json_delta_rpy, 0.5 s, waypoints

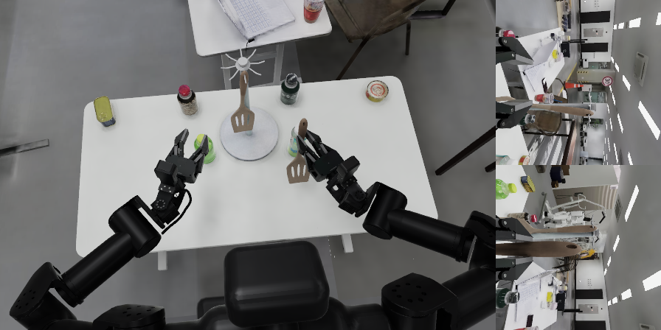R 485 -148 298, 87 49 4, 49 -87 -3, 21. L 506 147 322, 92 -39 -1, -39 -92 0, 48. Camera 57 33 1269, 35 -2 -94, -9 -100 -1

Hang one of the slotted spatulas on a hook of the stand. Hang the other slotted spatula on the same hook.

{"right": {"position": {"x": 10.5, "y": 80.1, "z": 4.2}, "rotation": {"roll": 0.4, "pitch": -0.3, "yaw": 0.4}, "grip": 0.00}, "left": {"position": {"x": -10.8, "y": 79.6, "z": 0.9}, "rotation": {"roll": 1.7, "pitch": 3.6, "yaw": -1.5}}}
